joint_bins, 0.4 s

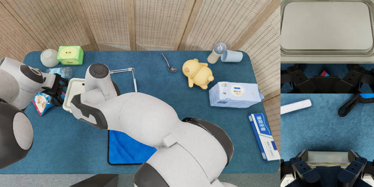R joints 31 47 16 -94 8 152 76, 498 296 38, -2 34 -94, -100 -5 0, 85. L joints 9 29 18 -120 -42 128 102, 495 420 36, 1 -43 -90, -100 -2 0, 85. Camera 239 8 849, 36 4 -93, 11 -99 0

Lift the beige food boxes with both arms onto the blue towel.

127 116 129 125 129 119 130 255 126 114 131 125 137 121 119 255
